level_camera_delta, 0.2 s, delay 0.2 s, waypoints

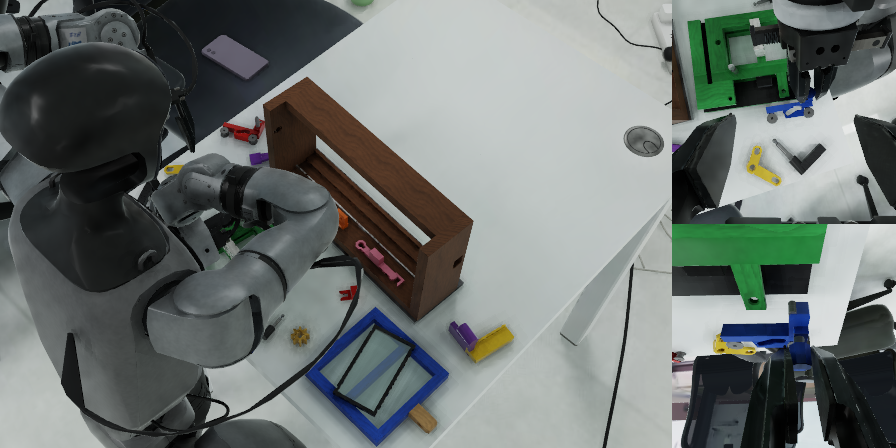R -243 992 660, -30 86 42, -81 0 -59, 13. L -239 905 704, 27 82 -51, -89 1 -46, 79. Camera 1054, 0 84 55, 100 0 0

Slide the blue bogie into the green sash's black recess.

R504510497500500499487 L500500500500500501501
